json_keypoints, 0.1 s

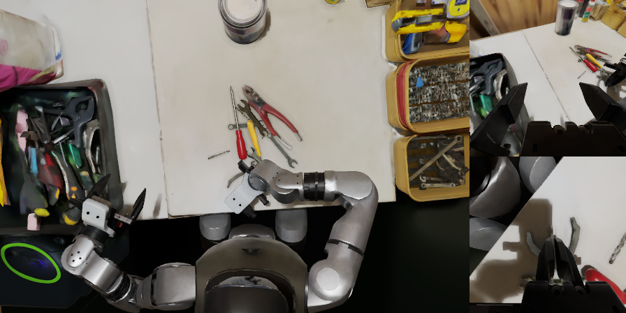R 129 19 13, -31 31 -90, 70 71 0, 2. L 163 278 181, 75 -31 -59, -37 -93 3, 82. Camera 292 -7 874, -9 6 -99, 0 -100 -6
{"right": {"points": [166.0, -18.3, 120.5, 121.2, 10.9, 12.5, 136.9, 26.8, 12.6]}, "left": {"points": [72.9, 315.7, 251.3, 143.8, 230.9, 182.0, 181.2, 326.0, 179.3]}}

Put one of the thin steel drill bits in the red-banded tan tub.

{"right": {"points": [165.9, -18.2, 120.5, 122.0, 11.9, 12.5, 136.0, 26.1, 12.5]}, "left": {"points": [72.9, 315.7, 251.4, 143.8, 231.0, 182.0, 181.3, 326.1, 179.4]}}
